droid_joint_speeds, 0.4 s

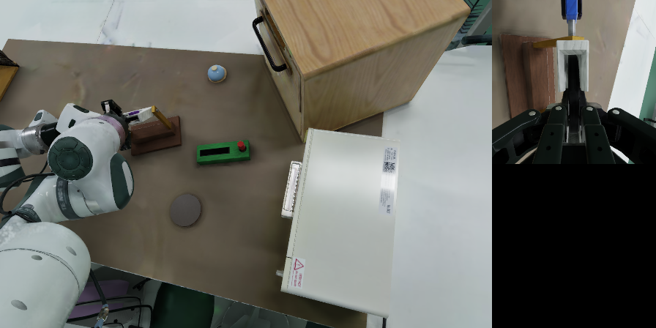R joints -5 3 37 -134 14 179 -95, 565 -34 188, 56 40 -73, 70 25 67, 12. L joints -17 15 3 -134 -120 106 14, 559 79 147, 38 -92 -2, 70 28 66, 15. Camera 296 -560 810, 29 24 -93, 21 -96 -18

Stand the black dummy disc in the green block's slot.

[0.00, -0.24, 0.06, -0.09, 0.54, -0.11, -0.39, 1.00, 0.00, 0.00, 0.00, 0.00, 0.00, 0.00, 0.00, 1.00]
